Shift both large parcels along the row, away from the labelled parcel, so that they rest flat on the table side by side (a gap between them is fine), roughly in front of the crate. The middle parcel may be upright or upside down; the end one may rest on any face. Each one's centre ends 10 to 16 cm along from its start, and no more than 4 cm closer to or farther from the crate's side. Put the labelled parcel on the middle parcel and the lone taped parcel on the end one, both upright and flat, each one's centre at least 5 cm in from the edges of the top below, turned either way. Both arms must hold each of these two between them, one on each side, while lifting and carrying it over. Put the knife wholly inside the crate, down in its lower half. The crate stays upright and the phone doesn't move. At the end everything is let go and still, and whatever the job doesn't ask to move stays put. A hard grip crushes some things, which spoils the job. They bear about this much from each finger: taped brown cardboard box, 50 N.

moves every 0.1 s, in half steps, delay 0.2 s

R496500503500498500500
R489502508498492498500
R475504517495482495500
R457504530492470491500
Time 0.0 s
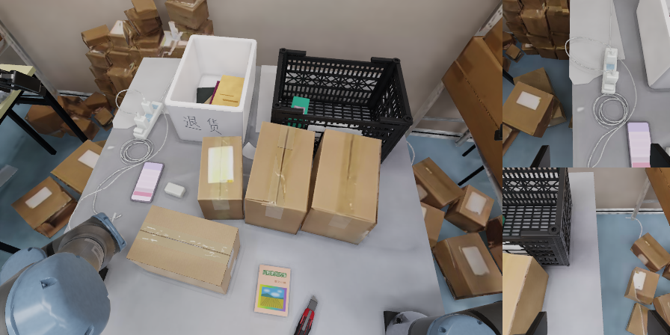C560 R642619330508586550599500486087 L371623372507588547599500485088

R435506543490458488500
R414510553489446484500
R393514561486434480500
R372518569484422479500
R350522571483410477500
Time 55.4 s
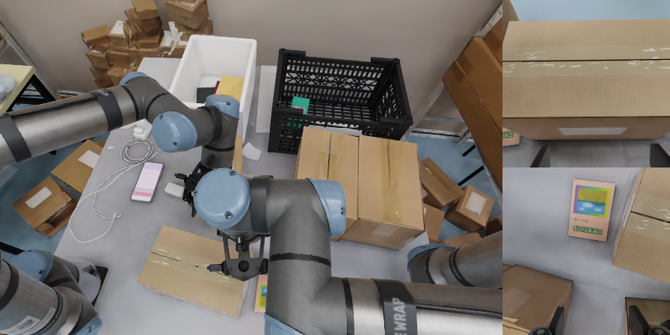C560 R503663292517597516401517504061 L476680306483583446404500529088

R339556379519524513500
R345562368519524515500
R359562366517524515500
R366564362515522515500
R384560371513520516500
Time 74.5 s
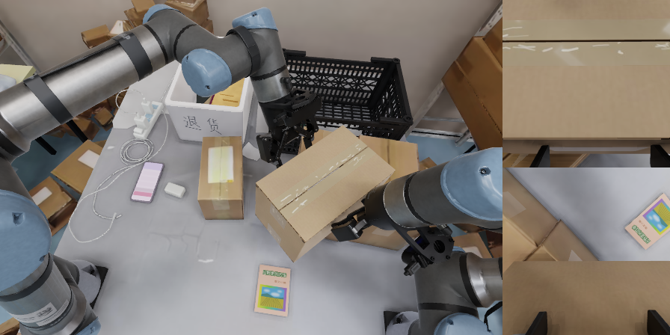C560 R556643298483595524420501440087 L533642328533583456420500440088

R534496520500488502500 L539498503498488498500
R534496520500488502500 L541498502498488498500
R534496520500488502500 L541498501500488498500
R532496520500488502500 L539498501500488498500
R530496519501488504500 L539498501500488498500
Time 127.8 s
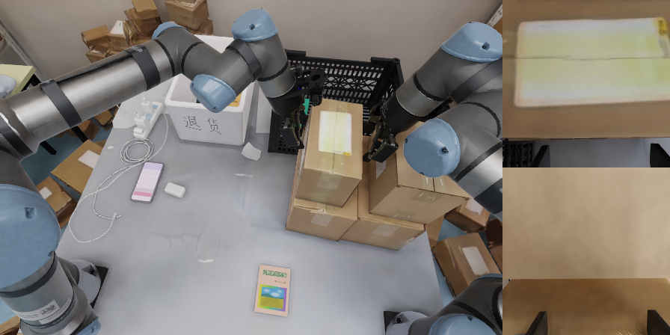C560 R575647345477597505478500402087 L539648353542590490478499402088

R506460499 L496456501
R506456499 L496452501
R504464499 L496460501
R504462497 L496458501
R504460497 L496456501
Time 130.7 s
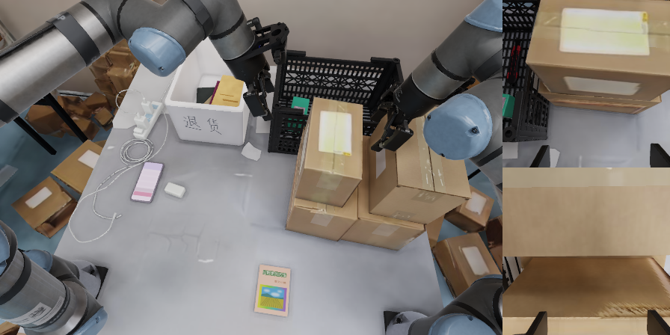C560 R577636345477597505478500402087 L514626359542591496490500400088

L254450471499458506500
L301464472499466506500
L311474460499466506500
L355486462499474504500
L399492470499482504500
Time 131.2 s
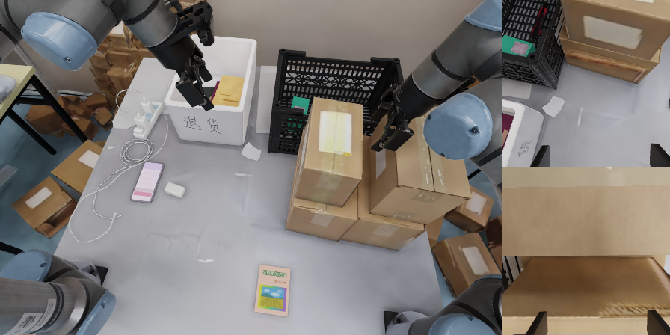C560 R577636345477597505478500402087 L480617358539592504510500400088

L437498479498488502500
L467500488498494502500
L483502495
L491502498
L496502499
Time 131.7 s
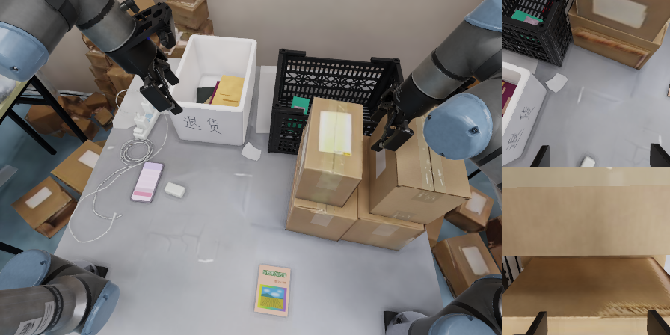C560 R577636345477597505478500402087 L466615354537593507519500402088

hold
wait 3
R508486486
R529456450499498496500
R561416399499494492500
R593380346497490486500
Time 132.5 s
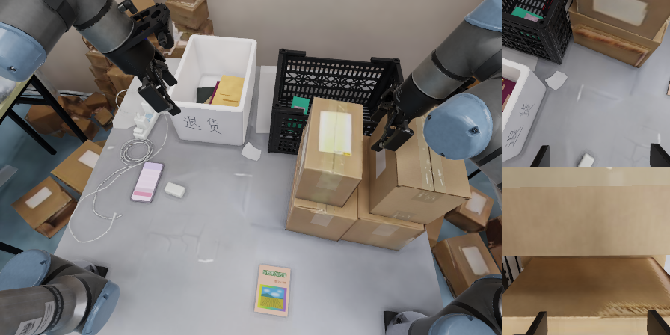C560 R577635344477597505478500402087 L465615354536593507519500402088

R619362309497488484500
R601390341497490486500
R601402343497490486500
R584428372498492490500
R560450409499494492500
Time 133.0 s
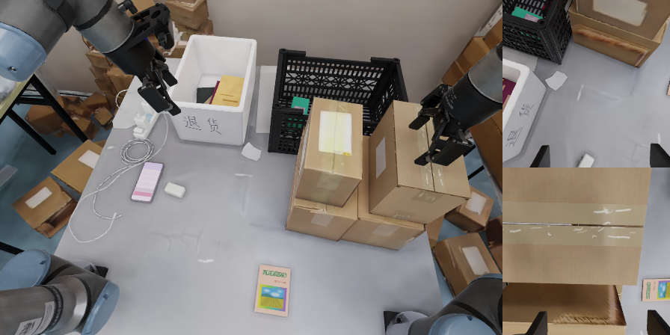C560 R591618322483599503482500402087 L465616354536593507519500402088

R540468442
R522482467
R511492484
R505496493
R502498498
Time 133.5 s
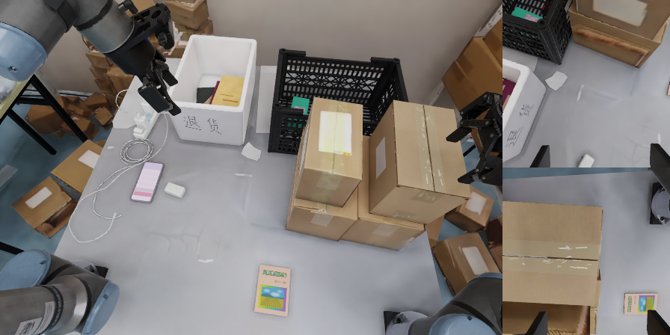C560 R598612311486599502485500401087 L465616354536593507519500402088

hold
hold
hold
hold
hold
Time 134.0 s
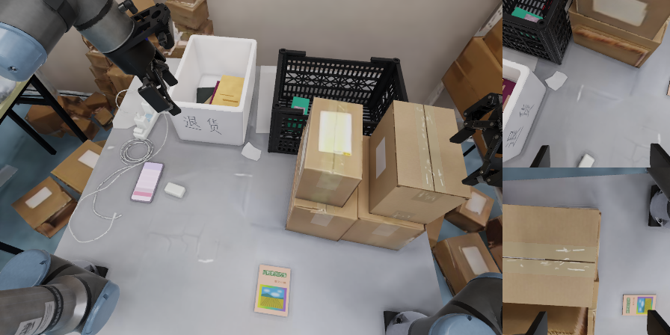C560 R599612310486599502485500401087 L465616354537593507519500402088

hold
hold
hold
hold
hold
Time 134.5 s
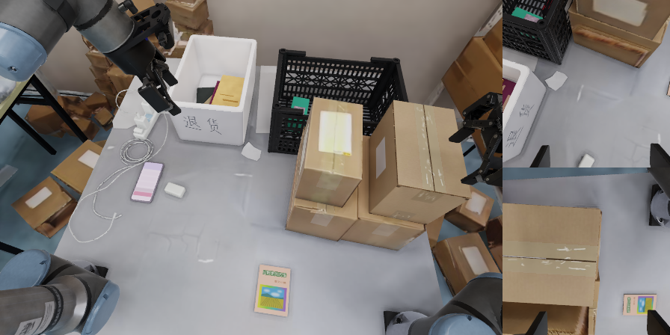C560 R599612311486599502485500401087 L465616354537593507519500402088

hold
hold
hold
hold
hold
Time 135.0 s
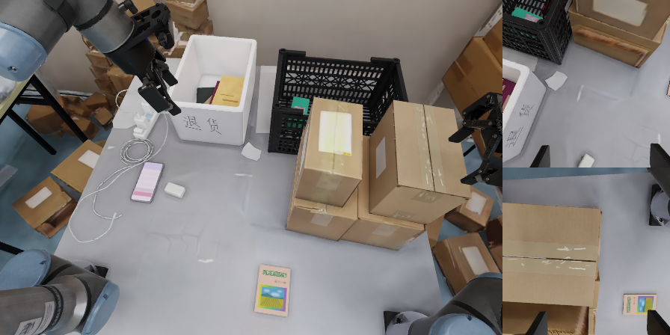C560 R598612311486599502485500401087 L465616354537593507519500402088

done
